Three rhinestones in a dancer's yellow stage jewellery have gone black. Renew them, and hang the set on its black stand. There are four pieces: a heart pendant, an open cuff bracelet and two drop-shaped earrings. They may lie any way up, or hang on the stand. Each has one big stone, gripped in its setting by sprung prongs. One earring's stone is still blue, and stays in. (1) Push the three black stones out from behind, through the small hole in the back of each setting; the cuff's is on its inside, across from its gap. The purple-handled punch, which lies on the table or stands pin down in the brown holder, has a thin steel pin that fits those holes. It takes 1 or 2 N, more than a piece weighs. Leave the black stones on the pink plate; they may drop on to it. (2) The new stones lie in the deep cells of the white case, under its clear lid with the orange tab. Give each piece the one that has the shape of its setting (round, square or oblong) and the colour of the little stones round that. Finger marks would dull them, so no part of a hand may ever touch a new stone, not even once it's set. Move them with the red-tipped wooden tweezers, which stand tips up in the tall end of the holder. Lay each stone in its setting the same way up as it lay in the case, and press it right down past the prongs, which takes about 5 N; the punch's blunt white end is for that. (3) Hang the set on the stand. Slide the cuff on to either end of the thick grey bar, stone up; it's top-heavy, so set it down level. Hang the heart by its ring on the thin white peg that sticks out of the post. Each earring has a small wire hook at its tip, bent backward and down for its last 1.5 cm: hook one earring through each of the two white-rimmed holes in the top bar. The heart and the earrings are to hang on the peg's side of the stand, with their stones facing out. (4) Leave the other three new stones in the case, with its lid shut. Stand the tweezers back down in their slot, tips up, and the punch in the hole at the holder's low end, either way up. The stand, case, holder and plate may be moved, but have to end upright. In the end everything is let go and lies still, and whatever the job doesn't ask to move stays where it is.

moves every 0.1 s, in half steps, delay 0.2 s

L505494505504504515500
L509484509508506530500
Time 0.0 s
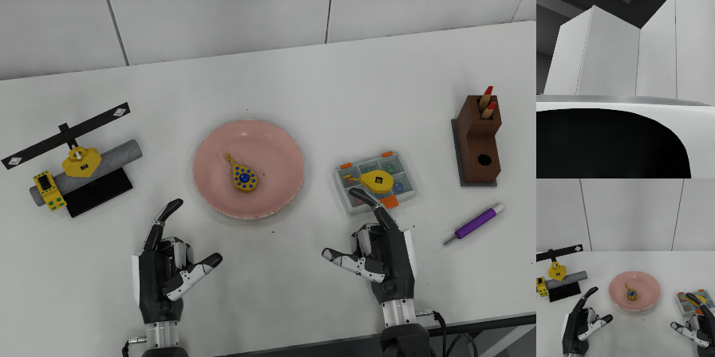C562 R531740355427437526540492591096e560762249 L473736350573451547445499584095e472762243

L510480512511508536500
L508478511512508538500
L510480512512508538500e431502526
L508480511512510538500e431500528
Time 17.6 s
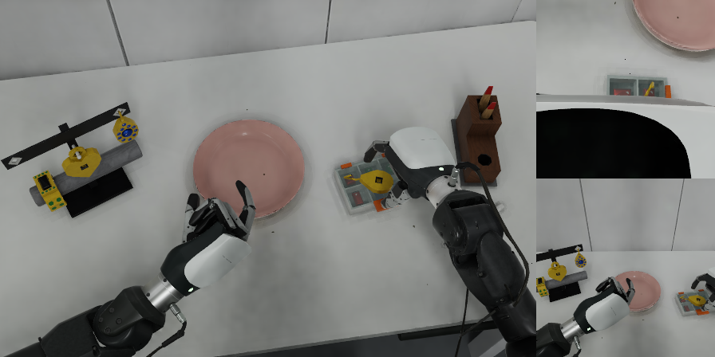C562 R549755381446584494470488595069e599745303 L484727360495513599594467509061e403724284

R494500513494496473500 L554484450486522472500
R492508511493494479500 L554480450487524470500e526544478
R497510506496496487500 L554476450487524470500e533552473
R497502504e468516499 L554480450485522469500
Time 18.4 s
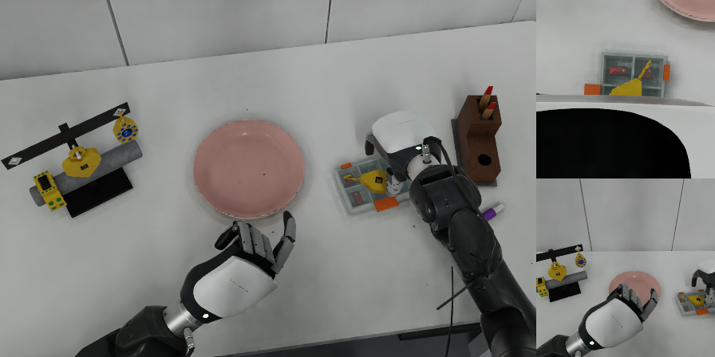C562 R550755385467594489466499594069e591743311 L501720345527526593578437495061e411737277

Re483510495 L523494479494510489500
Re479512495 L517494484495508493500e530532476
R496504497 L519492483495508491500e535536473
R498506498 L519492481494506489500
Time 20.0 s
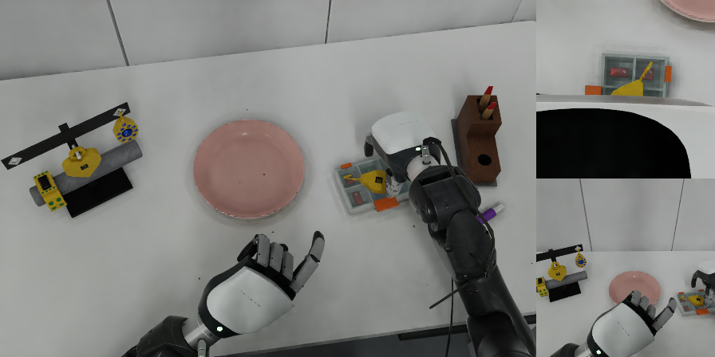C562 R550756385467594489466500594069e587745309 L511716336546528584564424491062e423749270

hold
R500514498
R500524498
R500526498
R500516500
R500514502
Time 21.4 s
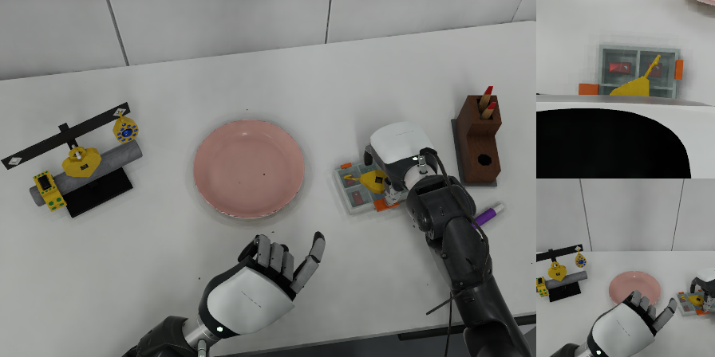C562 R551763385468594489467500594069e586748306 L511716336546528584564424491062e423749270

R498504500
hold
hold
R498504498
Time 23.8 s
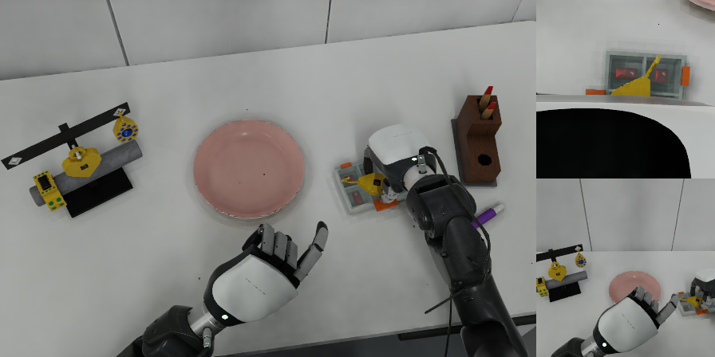C562 R550761384467593486466502594041e585748306 L513718343545530584564424492062e426749274

R475478494496486528490 L512502528e522504518
R473482492495484530490 L506498511e514506504
R475484490495486532490e531490499 L504496501
R478484488493486531490e536488500
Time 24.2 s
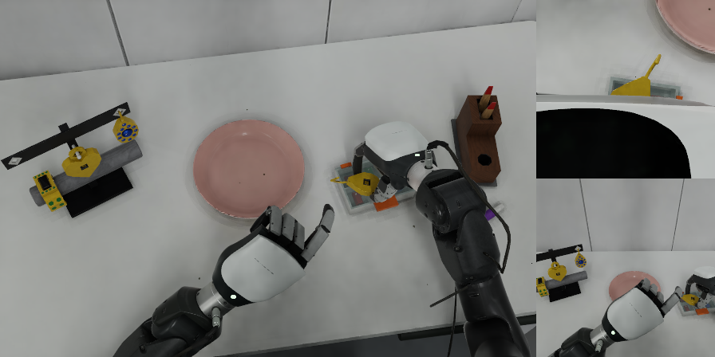C562 R543758381452584476455499590041e586747307 L515718348546529584564424492062e429749278

R484488485490488527490
R480488483489488529490
R479482480491488533490e523494496
R481478479489490533490e529492494
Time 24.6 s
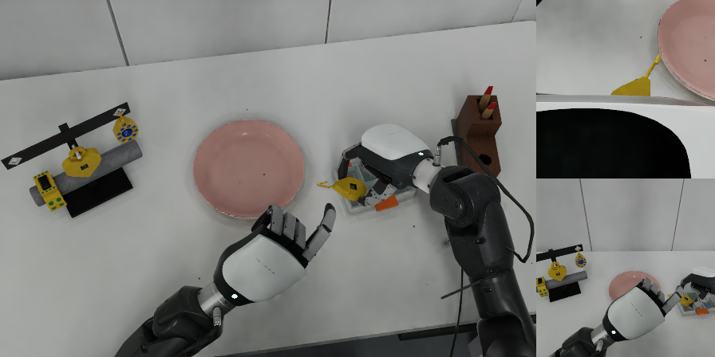C562 R537755377438570464446495584041e591746307 L516718347546529584564423491062e430749278

R490480476487490528490
R488476474485492530490
R488472472485494532490
R489468468485494532490e523500485
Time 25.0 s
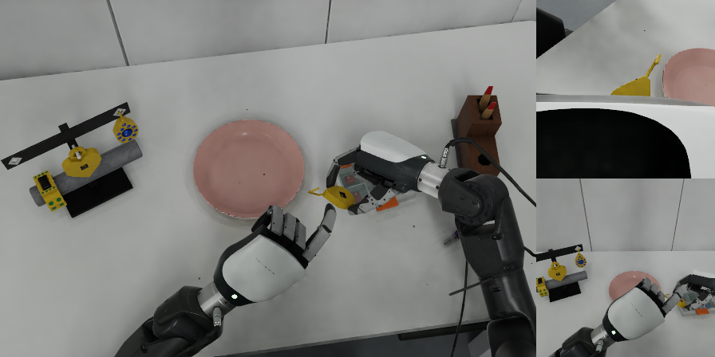C562 R532750371427549452441491580041e594746305 L516718347546528584564423491062e430749278

R489466466483496532490e527500482
R499470467482500527490
R501464468481502531490
R499460467481502531490
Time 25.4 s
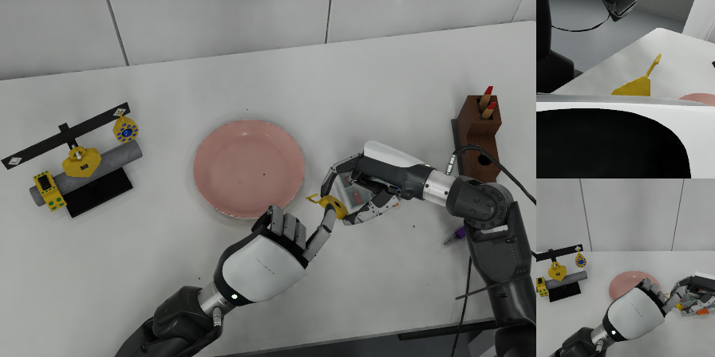C562 R530744363421525444440488579041e596747302 L516718347546528584564423491062e430749278

R497460469479504531490e515510472
R496460471479504531490e519508471
R502468476480506527490
R501468480477506529490
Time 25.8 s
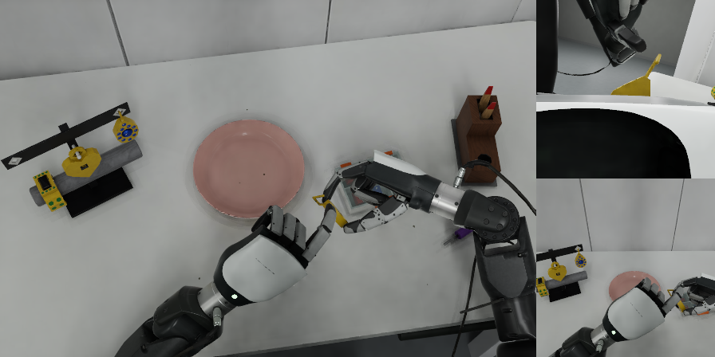C562 R529735357418497443444487582041e596750297 L516718347546528584564423491062e430749278

R498464486477506529490
R496466489477506529490e498512475
R495468495477508531490e500510476
R492478497478508527490
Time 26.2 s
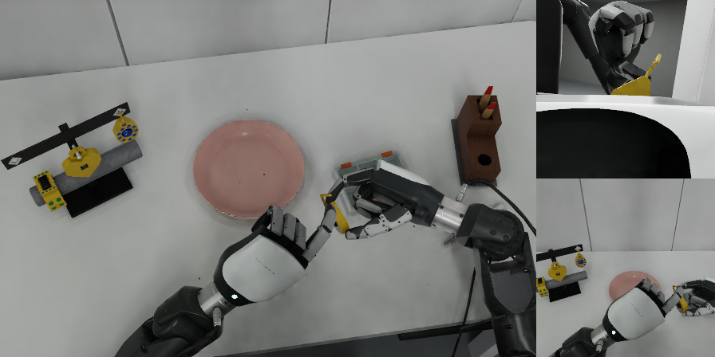C562 R529728353420471448449490585041e595752292 L516718347546528584564423491062e430749278

R490482500476506527490
R486478502475504529490e514498486
R485488508474504524490e517496493
R484494510474504522490
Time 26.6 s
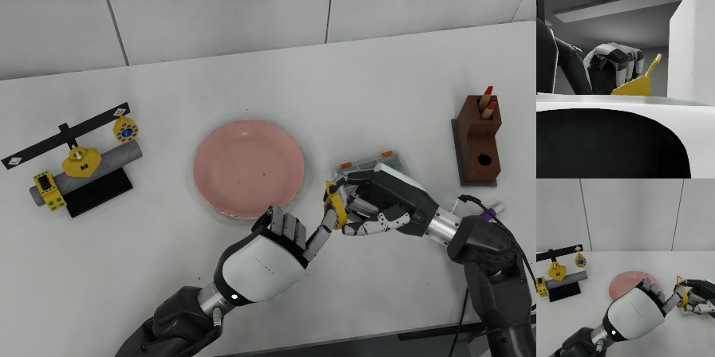C562 R526723353427445458453495588041e594754288 L516718347546528584564423491062e430749278

R484494514476504523490
R484494514478502521490
R484498512483502516490
R486498512486502512490
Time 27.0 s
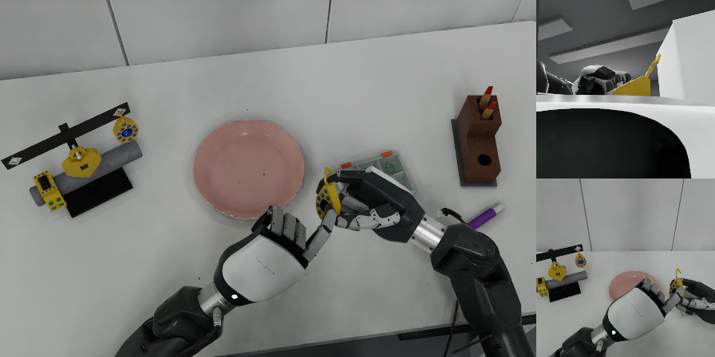C562 R524721355437429469454502589041e594755287 L516718347546528584564423491062e430749278

R488496512486502512490e507496505
R488498512486502512490e511494508
R488500510488502510490
R492496511493502507490
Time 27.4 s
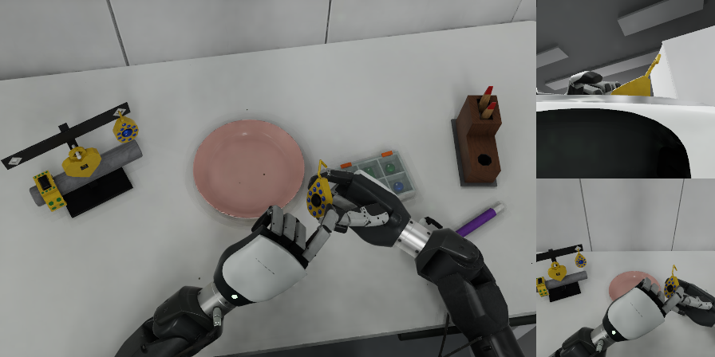C562 R521721356444420478454509588041e593755287 L516718347546528584564423491062e430749278

R499494508e509494509
R499494504e513492508
R501496504
R503494505
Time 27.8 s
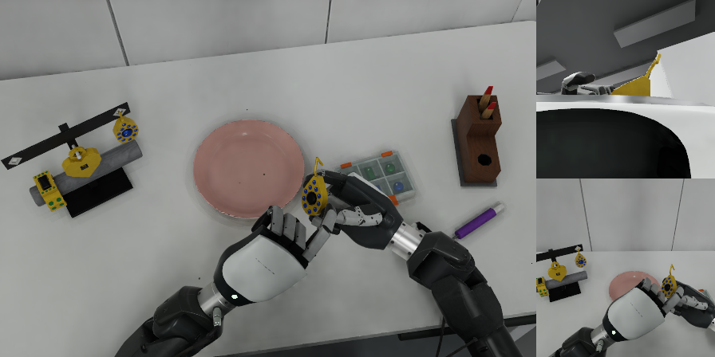C562 R519722357446418482454511588041e594755288 L516718347546528584564423491062e430749278

R503492505
R503492505
R503494507
R503494507
R501492504
R501492504
R503494505
R503494505
R503492505
R503492505
R501494504
R501494504
R503492505
R503492505
R503492505
R503492505
R503492505
R503494505
R503494505
R501494504
R502494502
R502496502 L500504514500498500500
R502496502 L500508524500496500500
R502496502 L501506520
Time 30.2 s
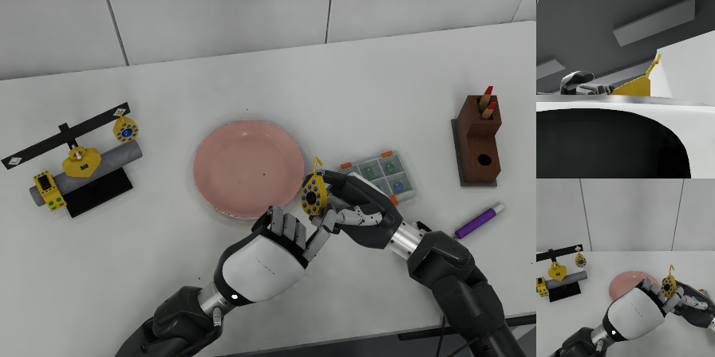C562 R520722357446418482454511588041e594754288 L516719348546529584564423491062e430749278

R503496505 L501502518
R501496504 L501500520500496498500
R502496502 L499502520
R502496502 L501500516
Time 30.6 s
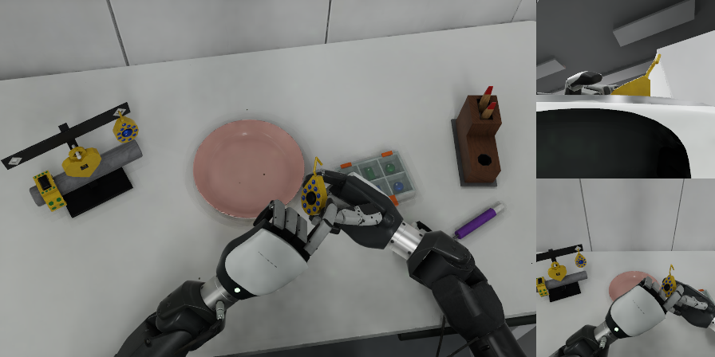C562 R520722357446418482454511588041e594754288 L516720352544529585564424493063e431749279

R502496502 L501500516
R502496502 L502498514
R502496502 L502498514
R502496502 L504498515
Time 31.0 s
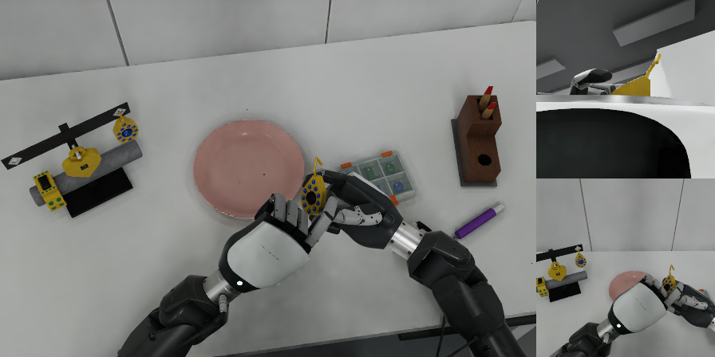C562 R520722357446418482454511588041e594754288 L517721354544529585564424493063e433749281

R502496502 L502498510500498498486e512504502
L499496506500498498486
L500498502500500498495
hold
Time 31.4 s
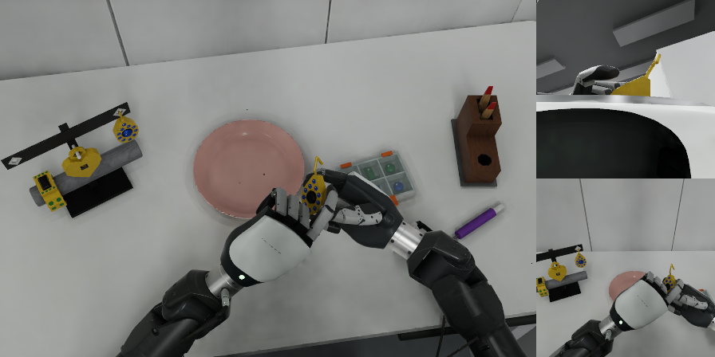C562 R520721357446418482454510588041e594754288 L517720356543529586564423494055e434749282

hold
hold
L500500500500500500485
L500500500500500500485
hold
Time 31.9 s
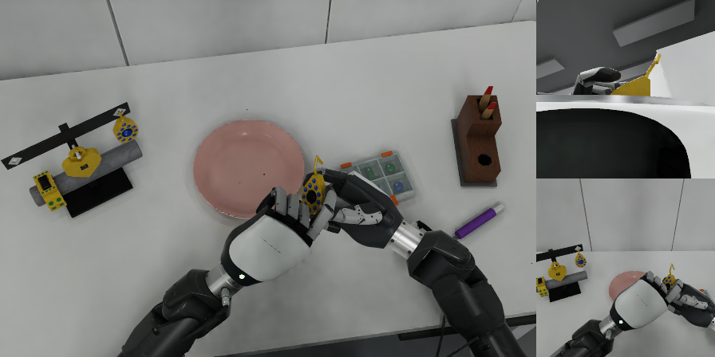C562 R520721358446418482454510588041e594754288 L517721356543528585563423493045e434750282

hold
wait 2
L500500500500500500486
L500500500500500500486
L500500500500500500486
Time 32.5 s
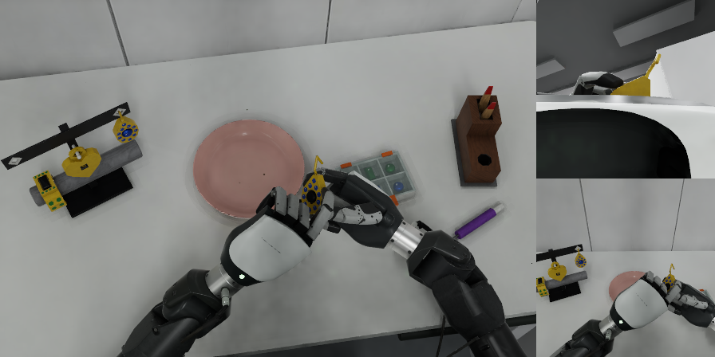C562 R520721358446418482454510588041e594754288 L517721356543528585563423493043e434750282

hold
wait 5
R500500500500500500514
R500500500500500500511
R500500500500500500505
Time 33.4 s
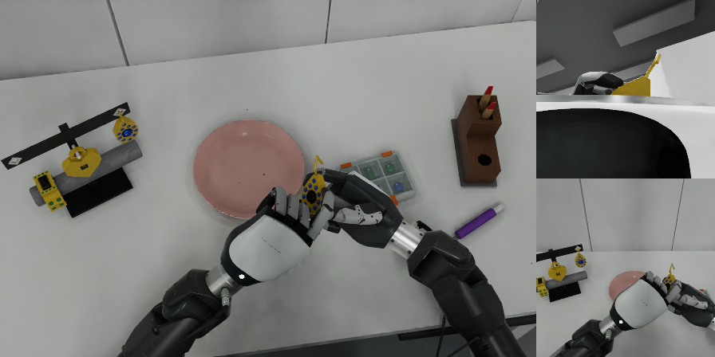C562 R520721358446418482454510588041e594754288 L517721356543528585563423493043e434750282

hold
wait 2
R500500500500500500526
R500502500500500500526
R500500500500500500513
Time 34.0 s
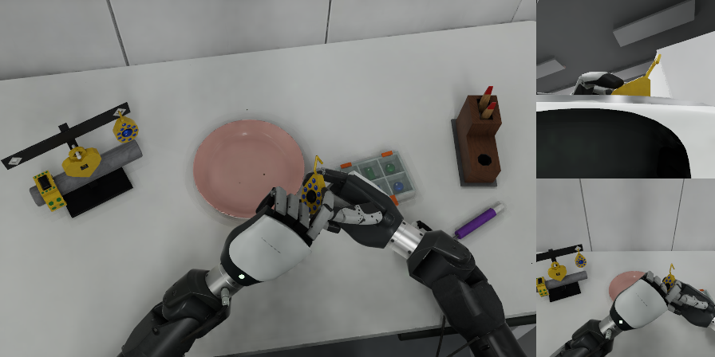C562 R520721358446418482454510588053e594754288 L517721356543528586563423493043e434750282

hold
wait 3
R515512506
R532522513
R543528521
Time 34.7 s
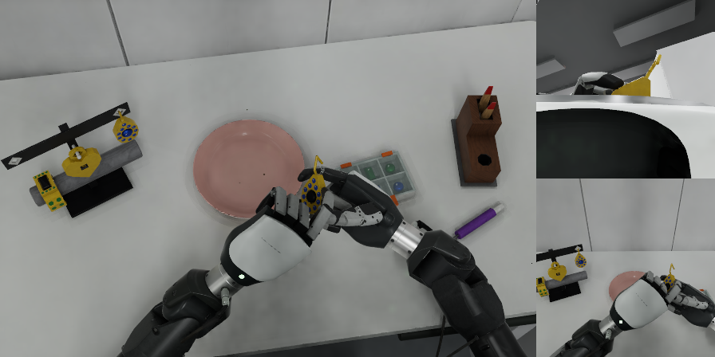C562 R520721357447418481454510588063e596754288 L517721356543528586563423493043e434750282

R543530521e546474513
R546528519503500492500e557464521 L490510513487498490490
R544534515509498481500 L480520523477496478490
R550530516516498476500 L475528530473494476490
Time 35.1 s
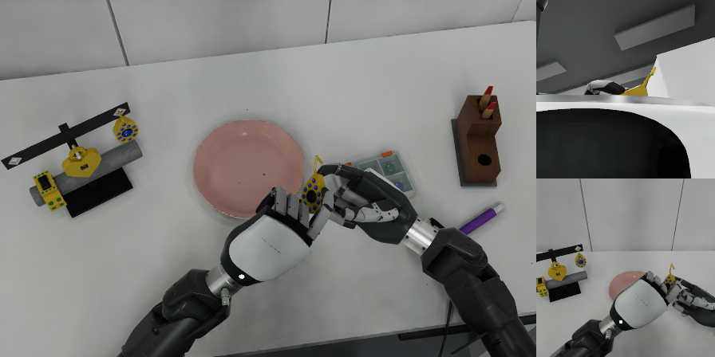C562 R529726361446418481454509588063e602750290 L517721357544530584561421496043e435750281

R552528514521498471500 L477530531471494475490
R556528515521498467500e555450523 L477528533472494473490
R557526513519498467500e553448523 L479528533474496474490
R555530509520496465496 L481530533474496474490
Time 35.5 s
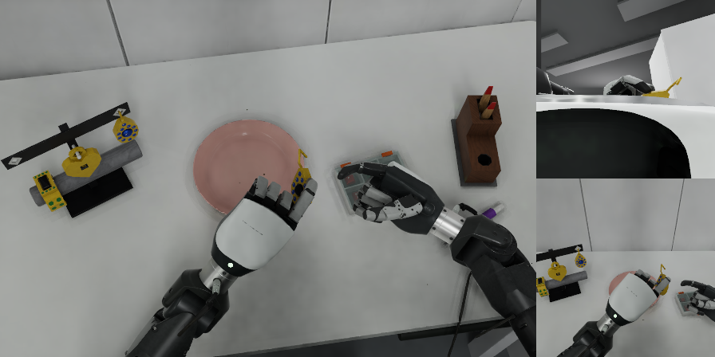C562 R539731363433433470454506589063e611743294 L512726363548538579546412514042e438752279

R554530506522496465500 L481530533474496474490
R554528506522498465500 L483528532474496474490
R554526506519498467500 L483528532472496473490
R552526504519496467494 L485528532472496473490
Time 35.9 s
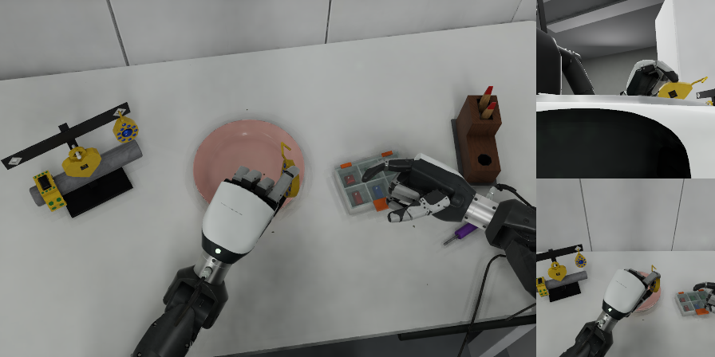C562 R549737365419457460454504589063e619734297 L508732369554542573528410532042e442754278

R552528504519496467494 L485530534474496474490
R550528504519498467495 L487530534474498474490
R550528502519498467500 L487530534472498473490
R548526502521496467500 L489528533471496475490
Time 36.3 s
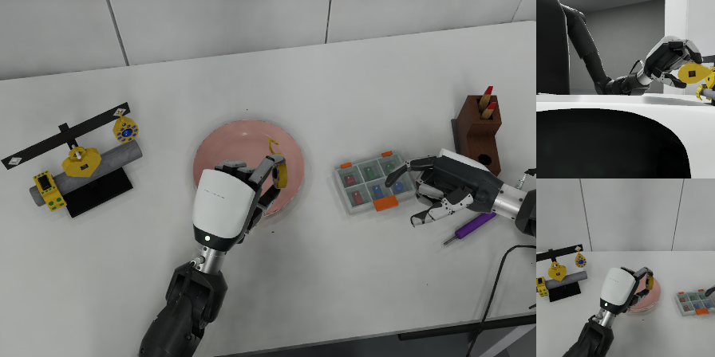C562 R558743365413483453452502588058e624728298 L504737376561544566510414549042e447755278

R548526502519496467500e513486494 L489524533473496476490
R546526501519498467494e511490492 L491524531474498474490
R546520501521498469494 L489526533474496474490
R547522499519498469500 L491524531474496474490
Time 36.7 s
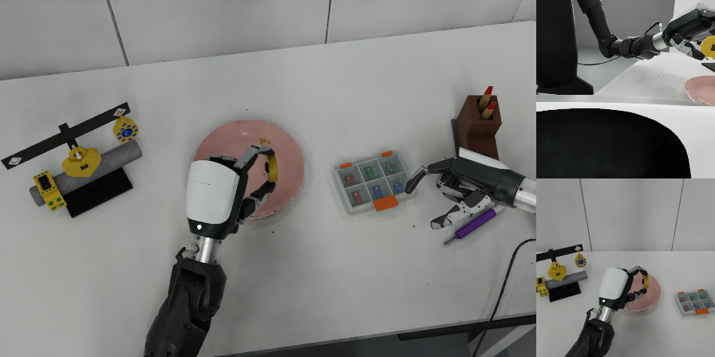C562 R567748366414511451450501587053e628723297 L501743382568545558493425566042e451755279

R545524499519498469500 L493522529474498474490
R543526499519498467495 L493522529474498474490
R541526496519498467494 L491524529473496476490
R539524496519498469495e511496481 L492524527471496475490
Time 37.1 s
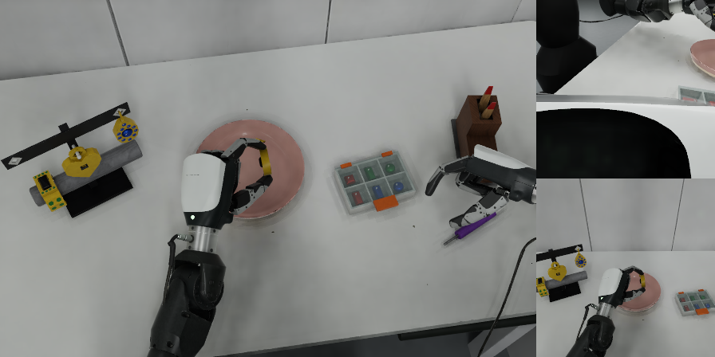C562 R576753367420538453449499586048e631720295 L499748387576541551479441578042e455755281

R539522496517496468500e511498481 L494522525472496473490
R536520500519498469500 L494520525474496474490
R536518502519498469500 L496518524474496474490
R535518499519498469500 L497520522472496473490
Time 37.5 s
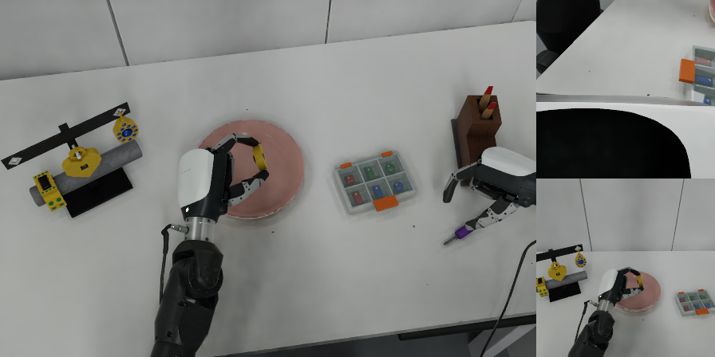C562 R584758368434563459447499585043e634718292 L497754392581536546467463587042e459754284

R535518499517498468500 L497518520473496476490
R521512497509500481500 L500508512484498485490
R516512499509500483500 L503498507495500495490
R520514499511500480500 L504496503
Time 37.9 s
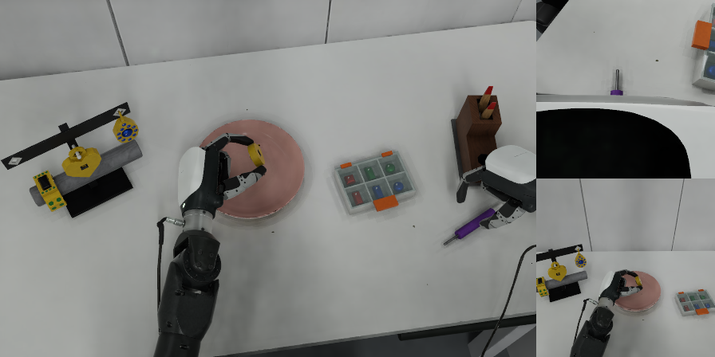C562 R590760368448579467446499584043e636716289 L495758395585530543460483590042e462753286

R520512499509502481500
R514510498506502489500
R509512497503500492500e509486497
R510518498504500490500e507486497
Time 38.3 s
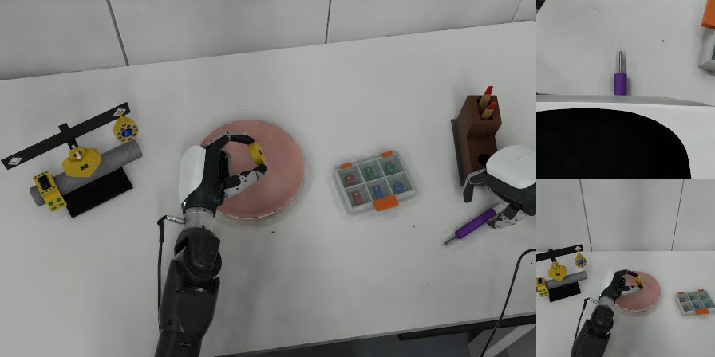C562 R593761369457586473446499584043e637715288 L496757395585530543461484590042e462753287

R514520498502500488500
R510514502504502490500
R508510501503502492500
R504506499
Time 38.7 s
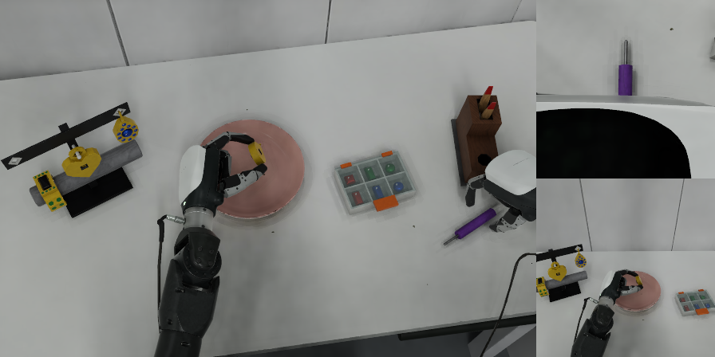C562 R595764369463590475446501584042e638714287 L496757395585530542461484591042e462753287

R502506498
R502506498
R502506498
R504506499
R504506499
R502504498
R502506498
R504506499
R502506498
R502504498
R502504498
R504506499
R504506499
R502506498
R502504498
R502504498
R502506498
R502506498
R504504499
R504506499
R502506498
R502504498
R502504498
R502506498
R504520499
R507530497
R505534495
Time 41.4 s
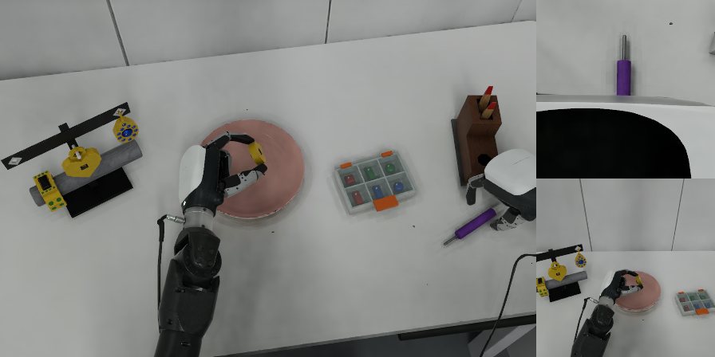C562 R595764370465591477446500584042e637714287 L496757395585530542461484591042e462753287

R501528494
R501522494
R501520496
R501524496e502496502
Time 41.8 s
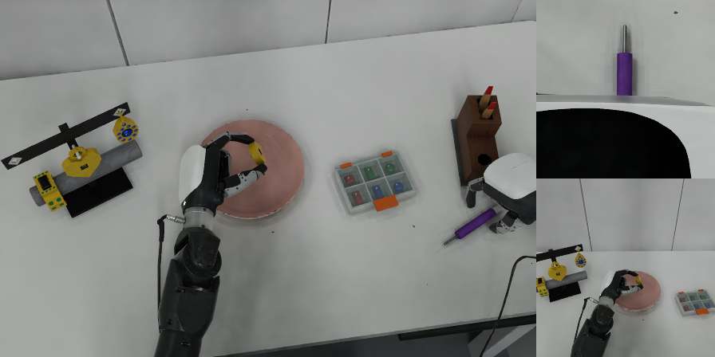C562 R596768370465591477446500584042e637715287 L496757395585530542461484591042e462753287

R501520494e502494502
R503520494
R504518499
R504518499
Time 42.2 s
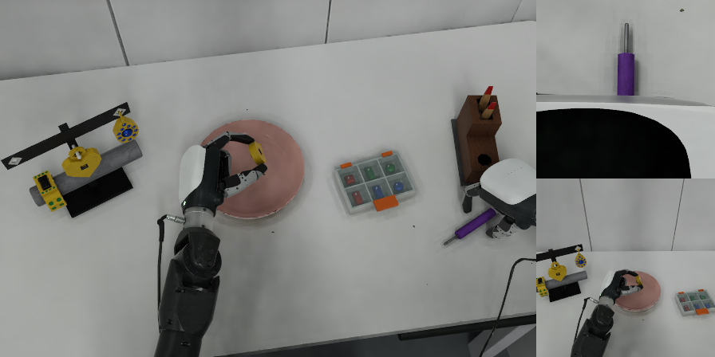C562 R595771369464590477446500584042e637716287 L496757395585530542461484591042e462753287

R507518497498502498486
R505516497498502498486
R501512496e502496502
R501510496e502496502
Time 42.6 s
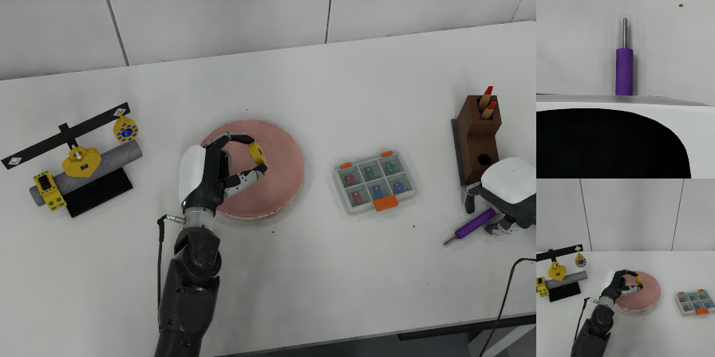C562 R596772370465591478446500584027e637715287 L496757395585530542461484591042e462753287

R501512494
R501512494
R501510494498500500487
R501510494498500500487
